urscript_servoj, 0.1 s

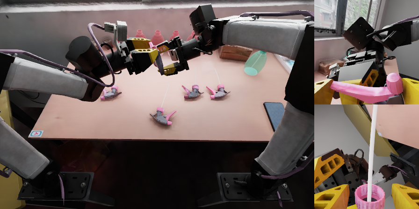R joints 22 107 85 -34 -66 66, 335 -8 227, -14 93 -34, -44 -36 -82, 47. L joints -27 97 43 72 44 -25, 331 14 282, 30 -93 22, -94 -26 22, 71. Camera -80 -6 558, 59 0 -81, 0 -100 0
servoj([0.3925, 1.8660, 1.4865, -0.6009, -1.1501, 1.1470]) # right
rq_move(127) # right
servoj([-0.4640, 1.6985, 0.7499, 1.2511, 0.7641, -0.4390]) # left
rq_move(63) # left

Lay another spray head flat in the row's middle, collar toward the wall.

servoj([0.3940, 1.8722, 1.4997, -0.6173, -1.1533, 1.1294]) # right
rq_move(245) # right
servoj([-0.4640, 1.6984, 0.7494, 1.2508, 0.7650, -0.4395]) # left
rq_move(174) # left
